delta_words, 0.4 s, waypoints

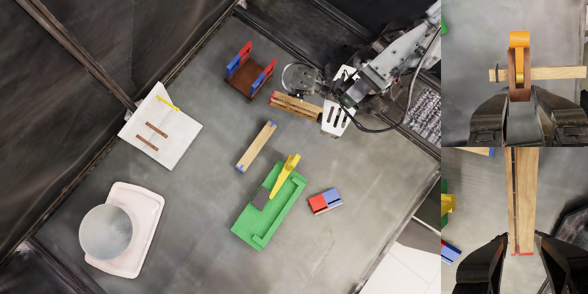R 249 650 197, -2 100 -1, 37 1 93, 28. L 138 640 -267, 3 100 5, 67 1 -74, 24. Camera 766, 0 98 18, 100 0 0

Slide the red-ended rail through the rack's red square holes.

R right 1 down 22 away 25 cw 9 close 28 L right 0 tipaway 0 close 24
